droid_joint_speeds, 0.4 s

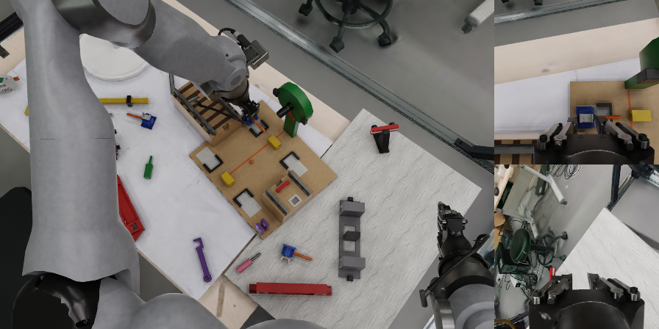R joints -51 68 16 123 113 -16 74, 517 -100 179, 68 33 -66, -43 -56 -71, 22. L joints 119 54 -35 -94 -136 16 -1, 499 367 49, 26 -4 -96, -17 -98 0, 26. Camera 91 35 1016, 29 24 -93, 64 -77 0

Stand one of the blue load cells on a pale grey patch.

[0.00, 0.00, 0.00, 0.00, 0.00, 0.00, 0.00, 0.75, 0.03, 0.00, -0.01, 0.01, 0.00, -0.02, 0.00, 1.00]
